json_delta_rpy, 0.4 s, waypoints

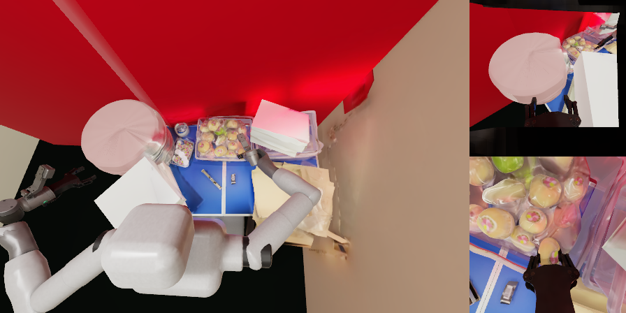R 484 -197 39, 38 19 -91, 46 -89 0, 41. L 264 542 334, 69 -39 -61, -49 -87 0, 72. Camera 116 -165 1126, 30 2 -95, 4 -100 -1

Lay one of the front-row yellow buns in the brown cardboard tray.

{"right": {"position": {"x": -20.0, "y": -0.7, "z": 80.0}, "rotation": {"roll": 0.1, "pitch": -0.1, "yaw": 0.2}, "grip": 0.54}}
